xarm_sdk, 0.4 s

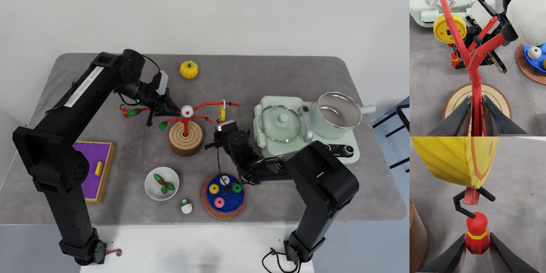R 413 -83 51, 84 31 -43, 35 -94 1, 22. L 385 66 197, -8 -77 -64, -99 11 0, 8. Camera 0 6 770, 46 -4 -89, -1 -100 4
right.set_servo_cartesian([413.4, -83.5, 50.7, 179.0, -64.2, 21.5])
right.set_gripper_position(202)
left.set_servo_cartesian([385.4, 65.8, 196.9, 179.9, -50.5, -96.1])
left.set_gripper_position(73)

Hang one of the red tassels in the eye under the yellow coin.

right.set_servo_cartesian([412.5, -82.5, 50.2, 179.1, -64.2, 21.9])
right.set_gripper_position(423)
left.set_servo_cartesian([385.4, 67.7, 187.3, 178.9, -48.0, -95.0])
left.set_gripper_position(0)
